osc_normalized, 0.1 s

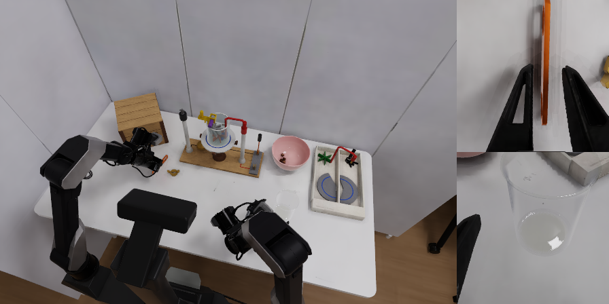R 277 -248 97, 79 -55 -29, -57 -82 0, 97. L 408 222 34, 48 -14 -86, -26 -96 1, 25. Camera -138 -195 965, 57 14 -81, 24 -97 0

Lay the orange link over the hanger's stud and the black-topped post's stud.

[0.000, 0.000, 0.000, 0.000, 0.000, 0.000, -0.99, 0.014, -0.005, -0.030, -0.001, -0.003, 0.000, 0.48]
